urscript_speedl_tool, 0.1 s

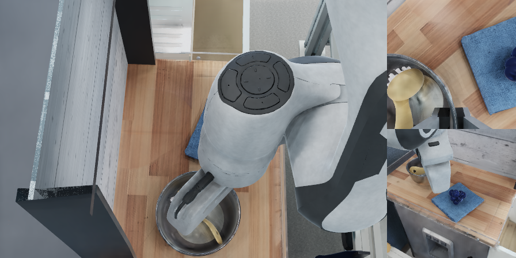R 42 750 211, -6 99 -8, 67 10 73, 2. Camera 798, 0 93 37, 100 0 0

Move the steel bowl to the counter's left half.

speedl(in_tool([-0.008, -0.003, 0.021, 0.00, 0.00, 0.00]), a=5)
rq_move(255)
